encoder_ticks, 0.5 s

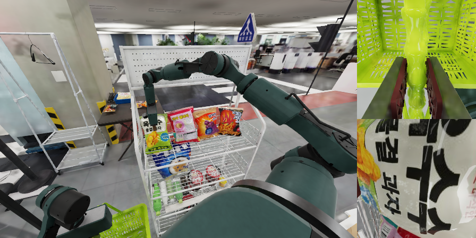R joints 23 89 103 38 -21 64 -53, 655 -296 1052, 22 -11 -97, 87 -43 25, 86. L joints -109 -117 143 -99 0 132 -39, 405 110 855, -1 1 -100, -31 -95 0, 13. Base. Head -39 31. Camera 93 -34 1438, 67 -53 -51, -63 -78 -1
2308,3061,3216,2475,1807,2780,1441,86,810,715,3674,925,2049,3549,1599,13,0,0,2048,1605,2406

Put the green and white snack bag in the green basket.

2301,3038,3251,2513,1839,2844,1423,86,810,715,3674,925,2049,3549,1599,0,0,0,2048,1605,2407
